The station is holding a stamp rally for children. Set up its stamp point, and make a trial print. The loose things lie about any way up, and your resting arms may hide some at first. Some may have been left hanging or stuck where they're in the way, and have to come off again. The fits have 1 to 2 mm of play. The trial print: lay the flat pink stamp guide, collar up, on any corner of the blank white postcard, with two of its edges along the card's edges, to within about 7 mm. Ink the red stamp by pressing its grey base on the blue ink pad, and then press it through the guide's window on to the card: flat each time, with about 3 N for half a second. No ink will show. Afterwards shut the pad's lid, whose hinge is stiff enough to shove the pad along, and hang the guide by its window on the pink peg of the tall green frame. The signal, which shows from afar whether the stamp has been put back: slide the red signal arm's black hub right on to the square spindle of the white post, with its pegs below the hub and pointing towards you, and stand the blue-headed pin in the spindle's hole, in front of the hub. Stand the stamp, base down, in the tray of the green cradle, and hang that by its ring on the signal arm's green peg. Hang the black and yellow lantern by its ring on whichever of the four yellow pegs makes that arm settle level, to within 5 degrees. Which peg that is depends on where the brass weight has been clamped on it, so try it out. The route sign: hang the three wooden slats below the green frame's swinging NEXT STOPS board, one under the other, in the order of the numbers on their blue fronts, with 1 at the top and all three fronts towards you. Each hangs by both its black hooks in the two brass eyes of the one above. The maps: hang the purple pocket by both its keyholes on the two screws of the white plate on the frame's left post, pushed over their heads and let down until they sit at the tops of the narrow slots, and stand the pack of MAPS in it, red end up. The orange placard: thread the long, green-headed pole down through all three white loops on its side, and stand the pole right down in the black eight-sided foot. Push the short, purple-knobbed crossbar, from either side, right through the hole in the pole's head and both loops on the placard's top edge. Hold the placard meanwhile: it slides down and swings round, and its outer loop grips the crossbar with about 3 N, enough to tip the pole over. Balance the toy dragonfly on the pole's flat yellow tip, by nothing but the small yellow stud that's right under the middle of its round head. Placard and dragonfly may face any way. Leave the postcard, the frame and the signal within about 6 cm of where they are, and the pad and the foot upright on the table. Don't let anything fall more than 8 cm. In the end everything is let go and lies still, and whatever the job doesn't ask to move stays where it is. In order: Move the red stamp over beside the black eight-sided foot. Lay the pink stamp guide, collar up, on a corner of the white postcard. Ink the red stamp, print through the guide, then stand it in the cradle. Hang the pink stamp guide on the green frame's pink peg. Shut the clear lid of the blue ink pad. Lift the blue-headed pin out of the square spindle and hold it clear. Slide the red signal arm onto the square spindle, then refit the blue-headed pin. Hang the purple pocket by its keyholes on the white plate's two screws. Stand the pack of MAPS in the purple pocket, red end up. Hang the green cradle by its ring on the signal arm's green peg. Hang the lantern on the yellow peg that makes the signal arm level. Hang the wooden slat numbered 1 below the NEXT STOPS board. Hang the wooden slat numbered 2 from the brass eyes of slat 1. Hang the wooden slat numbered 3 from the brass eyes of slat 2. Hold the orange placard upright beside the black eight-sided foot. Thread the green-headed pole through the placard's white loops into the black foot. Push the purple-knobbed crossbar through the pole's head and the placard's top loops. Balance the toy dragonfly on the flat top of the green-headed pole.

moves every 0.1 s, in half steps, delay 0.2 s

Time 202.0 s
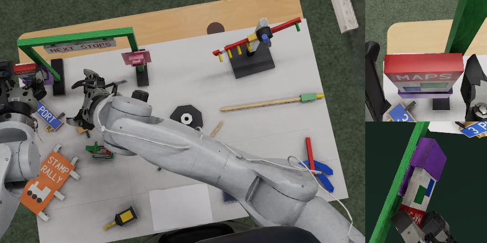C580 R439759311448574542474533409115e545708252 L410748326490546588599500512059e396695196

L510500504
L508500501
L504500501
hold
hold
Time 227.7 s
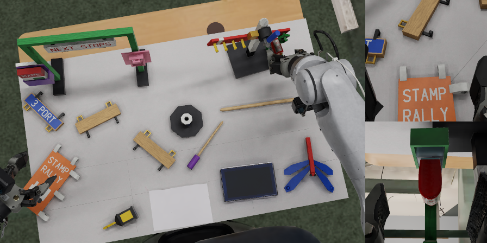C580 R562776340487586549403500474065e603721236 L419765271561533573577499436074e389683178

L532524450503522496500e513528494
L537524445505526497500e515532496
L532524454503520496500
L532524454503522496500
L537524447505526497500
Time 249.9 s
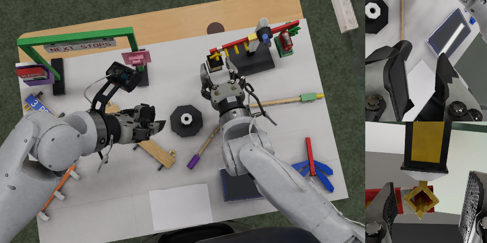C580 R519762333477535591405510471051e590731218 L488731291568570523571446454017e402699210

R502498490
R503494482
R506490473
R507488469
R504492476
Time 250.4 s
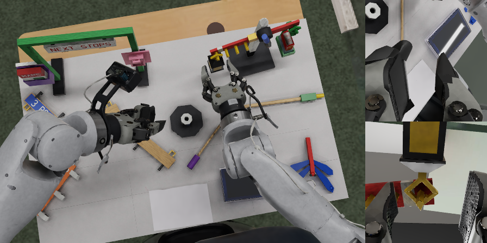C580 R520761330477536591405510472051e591731217 L488731291568570523571446454017e402699210

R503494480500500500515
R503492480500500500515
R503494480500500500509
R503494484
R502494486
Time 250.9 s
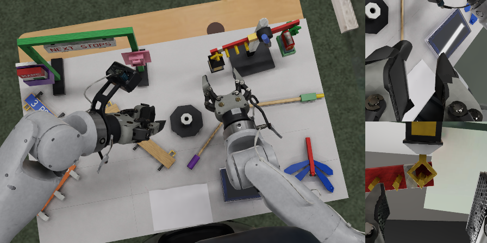C580 R521759325477536591405510472065e594731213 L488731291568570523571446454017e402699210

R502494486
R502494486
R502496488
R501498494
hold
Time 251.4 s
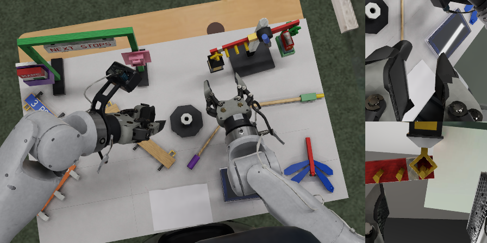C580 R522758322477535591405510472066e596731211 L488731291568570523571446454017e402699210

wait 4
R504516499503500505510
R509530497507500509510
R511540496505500507506
R507526497
R504518499501500504500
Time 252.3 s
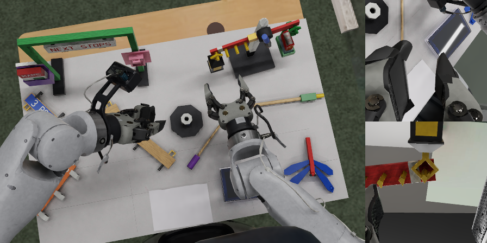C580 R523760321476532592404508472075e596731209 L488731291568570523571446454017e402699210

R502516500503500507500
R504520499503502505500
R504518499
R502516498501500504500
R502514500
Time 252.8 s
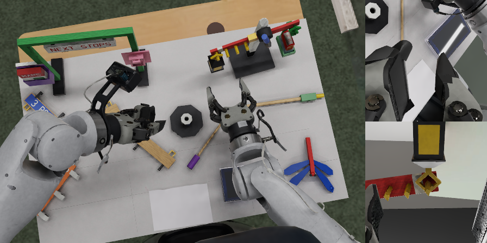C580 R524765321475528593404506472075e595731207 L488731291568570523571446454017e402699210

R504514499501500504500
R502508500
R502506500
hold
hold
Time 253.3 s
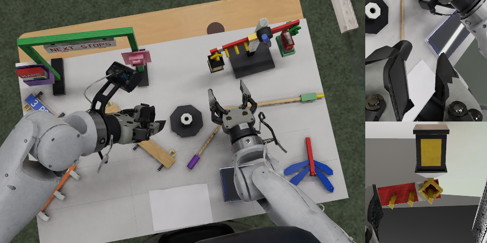C580 R525768320474526593404503472075e595731206 L488731291568570523571446454017e402699210

hold
R493492521500500500482
R486486538500502500482
R485480542502502500489
R488490537
R491502529
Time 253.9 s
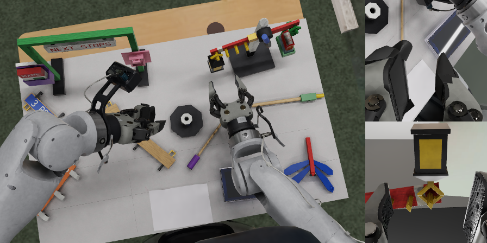C580 R523767325474526593404503472059e593732209 L488731291568570523571446454017e402699210

R492506523
R495502519
R495502517
R495500517
R496500514
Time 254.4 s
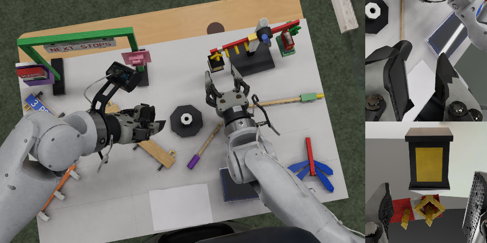C580 R521767330474526593404503472058e589732213 L488731291568570523571446454017e402699210

R498500514
R496502514
R498500510
R499498506
hold
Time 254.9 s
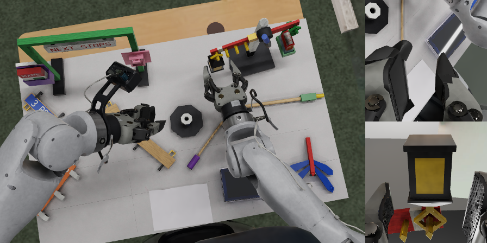C580 R521768334474526593404503473058e587732216 L488731291568570523571446454017e402699210

hold
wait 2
R500500500500500500460
R500500498500500500460
R500500498500500500469
R500500500500500500479
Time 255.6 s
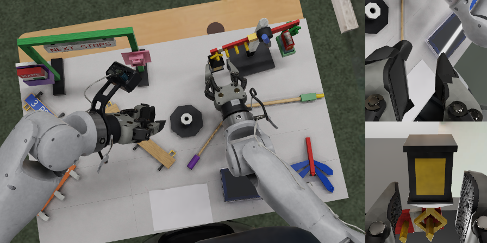C580 R521768334474526593404503473040e587732216 L488731291568570523571446454017e402699210

R500502500500500500479
R500500500500500500479
R498494500
R496486499
R494482499
R496484499
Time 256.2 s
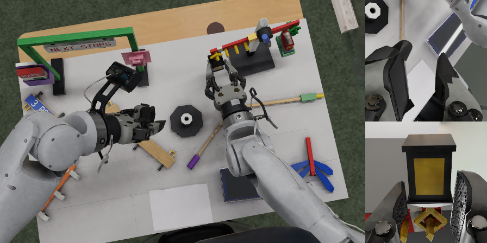C580 R520767334474526593404503473035e587732216 L488731291568570523571446454017e402699210

R496486499
R496484497
R496484497
R496484499
R496486499
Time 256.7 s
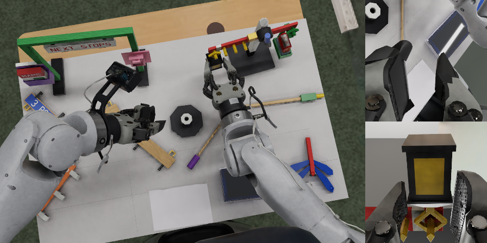C580 R519763334474526593404503473035e588732216 L488731291568570523571446454017e402699210

R496484497
R496482499
R498482500
R498482500
R500482500
